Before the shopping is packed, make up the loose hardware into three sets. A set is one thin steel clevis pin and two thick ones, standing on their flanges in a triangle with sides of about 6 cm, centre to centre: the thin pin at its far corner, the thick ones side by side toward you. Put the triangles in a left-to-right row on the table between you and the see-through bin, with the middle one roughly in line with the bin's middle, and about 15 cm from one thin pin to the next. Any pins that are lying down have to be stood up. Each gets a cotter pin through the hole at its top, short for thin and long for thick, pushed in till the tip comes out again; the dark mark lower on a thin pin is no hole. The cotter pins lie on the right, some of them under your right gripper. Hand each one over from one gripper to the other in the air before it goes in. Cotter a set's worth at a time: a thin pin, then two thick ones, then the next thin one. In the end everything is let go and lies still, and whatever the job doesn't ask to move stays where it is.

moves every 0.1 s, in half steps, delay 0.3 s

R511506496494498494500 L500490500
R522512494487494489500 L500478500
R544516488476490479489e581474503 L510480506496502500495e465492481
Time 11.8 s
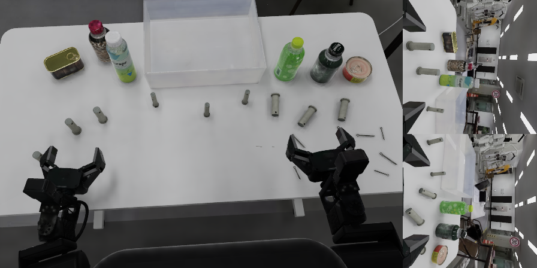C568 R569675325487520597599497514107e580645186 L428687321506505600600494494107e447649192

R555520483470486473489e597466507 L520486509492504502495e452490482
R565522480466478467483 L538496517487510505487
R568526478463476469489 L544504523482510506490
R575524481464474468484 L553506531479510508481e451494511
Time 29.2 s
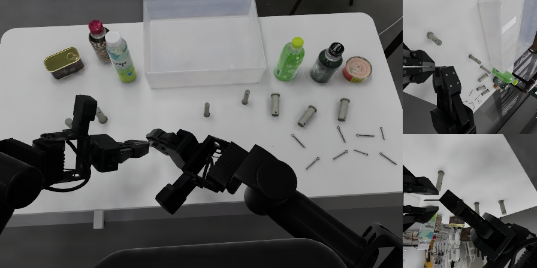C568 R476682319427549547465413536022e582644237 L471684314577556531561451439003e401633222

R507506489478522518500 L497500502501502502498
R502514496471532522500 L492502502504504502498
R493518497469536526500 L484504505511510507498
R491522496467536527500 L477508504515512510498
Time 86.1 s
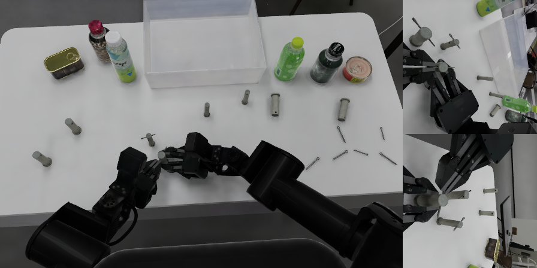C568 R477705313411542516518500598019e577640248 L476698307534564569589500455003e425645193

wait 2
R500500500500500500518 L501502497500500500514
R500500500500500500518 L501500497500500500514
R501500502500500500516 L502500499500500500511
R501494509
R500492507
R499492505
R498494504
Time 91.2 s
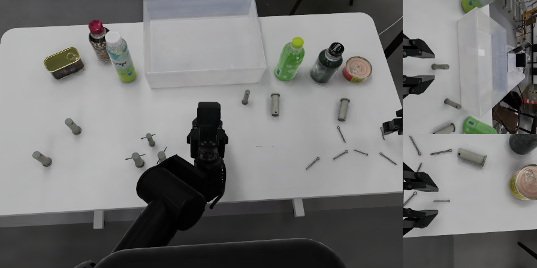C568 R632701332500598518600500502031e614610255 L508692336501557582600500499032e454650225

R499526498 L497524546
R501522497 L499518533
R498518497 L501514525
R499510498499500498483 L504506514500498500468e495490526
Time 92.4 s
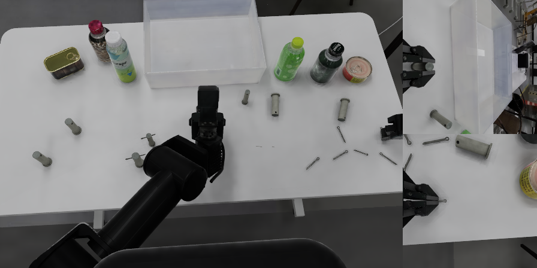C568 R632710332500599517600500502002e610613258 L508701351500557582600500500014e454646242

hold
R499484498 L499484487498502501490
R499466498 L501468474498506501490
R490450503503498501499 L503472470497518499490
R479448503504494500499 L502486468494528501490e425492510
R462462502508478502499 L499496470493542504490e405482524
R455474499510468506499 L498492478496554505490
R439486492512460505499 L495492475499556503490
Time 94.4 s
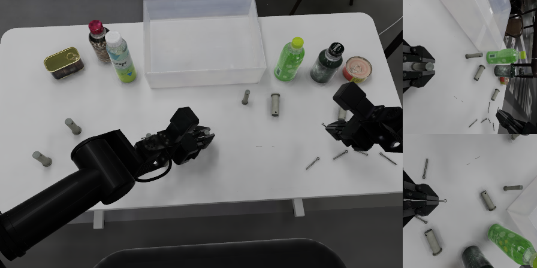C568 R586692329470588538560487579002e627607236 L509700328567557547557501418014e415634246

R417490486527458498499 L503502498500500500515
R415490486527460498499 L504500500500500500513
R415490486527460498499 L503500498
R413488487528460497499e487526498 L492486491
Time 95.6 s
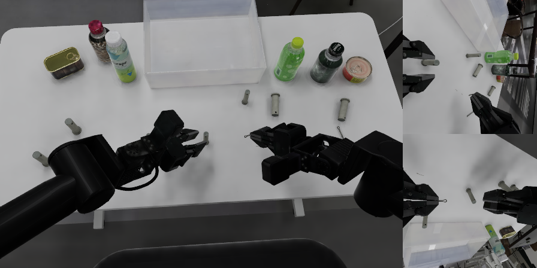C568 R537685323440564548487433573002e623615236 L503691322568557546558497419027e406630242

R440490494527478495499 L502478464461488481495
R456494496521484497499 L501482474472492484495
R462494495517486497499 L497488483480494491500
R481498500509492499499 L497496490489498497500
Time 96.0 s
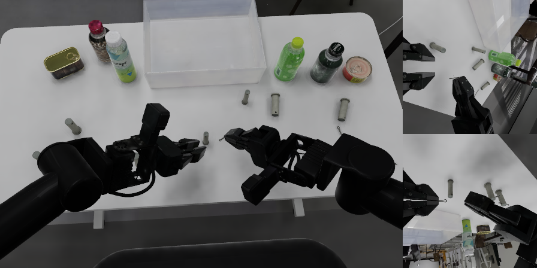C568 R520683321431553549469417547002e617619241 L504686313575556536561462431020e404631237

R493498500
R504502502
hold
hold
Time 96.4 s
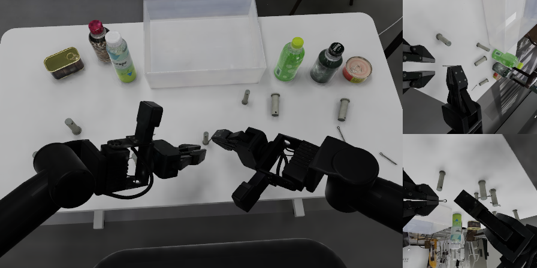C568 R513682320427549548465413535002e615621243 L504683310577555531561450438016e403631236

hold
hold
hold
L508502509
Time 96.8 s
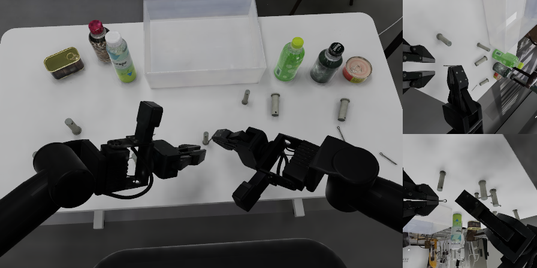C568 R513682321427549548465413535002e615621243 L504683310577556531561450438016e403631236

L517502520
L524498521
L523498519
L517500513
L512502509
L508502505501500502484
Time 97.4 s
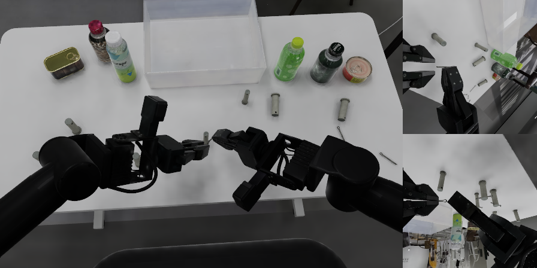C568 R513682321427549548465413536002e615621243 L507683314577556531561450438016e406632239

L505502501501500502484
L502500499501500502492
hold
hold
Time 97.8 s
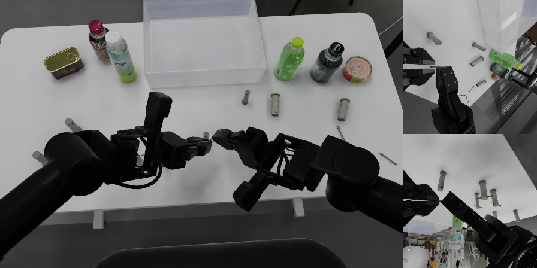C568 R513682321427549548465413536002e615621243 L508683315577556531561450438005e408632241

hold
R500500500500500500521
R500500500500500500521
R500500500500500500517
R500500500500500500505
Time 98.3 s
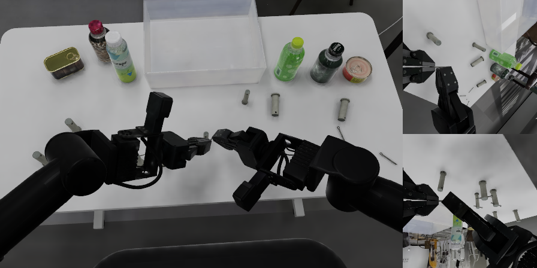C568 R514682321427549548465413536002e615621243 L508683315576556532562451438002e408632241

hold
hold
hold
hold
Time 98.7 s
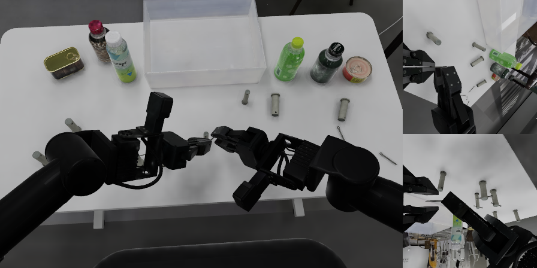C568 R514682321427549548465413536022e615621242 L509683315576556532561451438003e408632241

R516488488
R533476478
R532484483489502504500 L500502500500498500498
R519494493477504509500 L499502498501496502498
R508512509463504513500 L499506494506484510498
R503522521452506517500 L498508492510474517498
R497526530446508516500 L499512482511468522498
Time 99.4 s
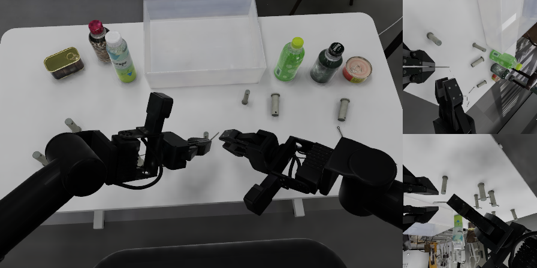C568 R518680317427551545467415542022e619618241 L508684315576557532562452439003e408633240

R497528530447508513500 L498512480513462525498
R494528529447508513505 L500512477514460527498
R494530529446510511505 L502516473514460527498
R494530529446510507505 L504516475513460525498
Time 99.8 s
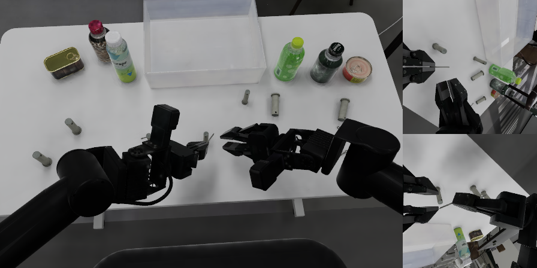C568 R518685319422556528478433571022e614620245 L506686314558564550580467450003e410636234

R493528527445510505500 L505516476513460525498
R492526526446510504500 L507520480511468519498e565534464
R490526522448510503500e432518534 L507526480507476512498e553526468
R484532521463506501500e429518529 L500542493501486506498
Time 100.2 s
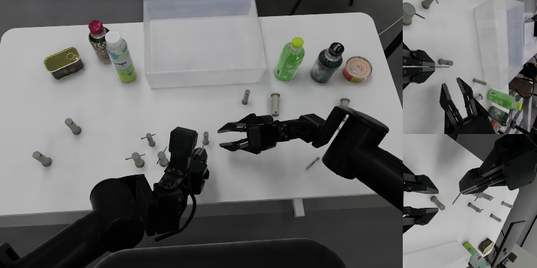C568 R517691323419559509486467593027e604624253 L504689312525566571596491474002e419643227

R475536520478506502500 L504552502
R465544512491504501500 L499536517
R458546504 L502514522
R461538497 L501498525
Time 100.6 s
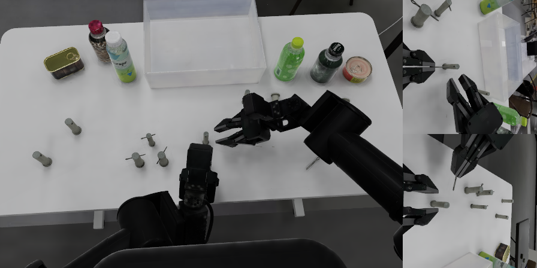C568 R514697326419558494491498600028e590628259 L505695310510564576599500487003e428648222

R470526497 L501496521
R487512501499500498473 L500498512
R496504500499500498472 L499500505
R501500502500500500483
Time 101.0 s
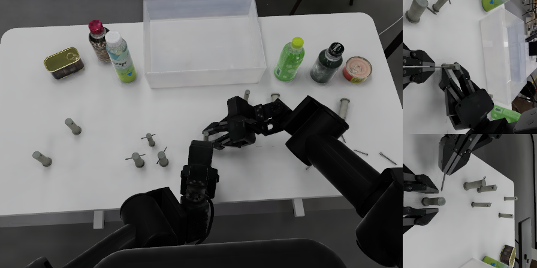C568 R508705327418557493492500600028e579630262 L506698313510564576599500487003e430648224

R500500500500500500488
R500500500500500500488
R497500499500500500488
hold
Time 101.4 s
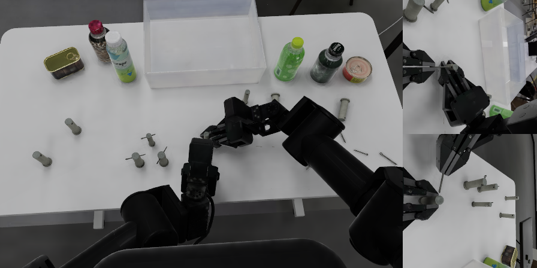C568 R506706327419558493492500600013e576630263 L506698314510564576599500487003e430648225

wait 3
L499496503
L501494506500504500498
L502494508
L500496507
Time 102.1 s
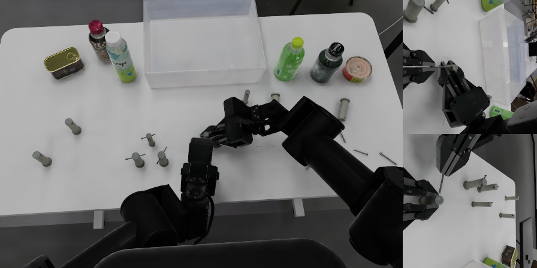C568 R506706327419558493492500600013e576630263 L505698314509564576599500488003e430648225

hold
L499500503
L500500504
L500500504
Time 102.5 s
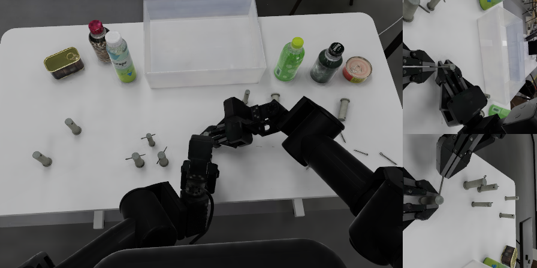C568 R506706327419558493492500600013e576630263 L506697315511564576599500486003e430648226

hold
L502500503
L500500504
L500500504
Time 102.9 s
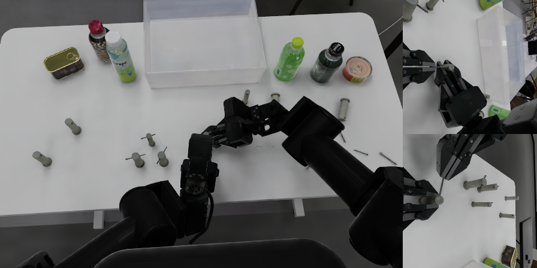C568 R506706327419558493492500600013e576630263 L506698316510564576599500486003e430648226

hold
hold
hold
hold
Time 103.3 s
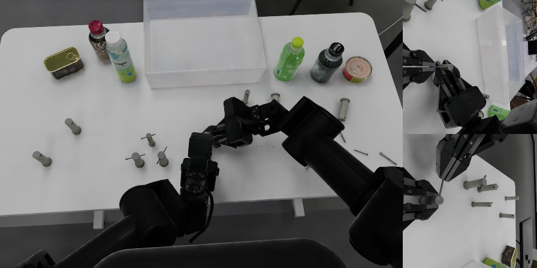C568 R506706327419558493492500600013e576630263 L506698317511564576599500486003e430648227

L501500506
L503500512
L503500510
L502500508
L502500511
L502500511
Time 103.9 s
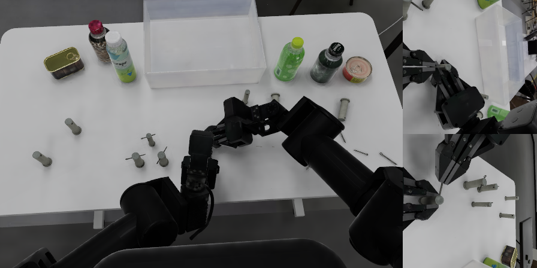C568 R506706327419558493492500600013e576630263 L506698318511564576599500486003e431648228

L502500511
L503500512
L502500511
L500500504
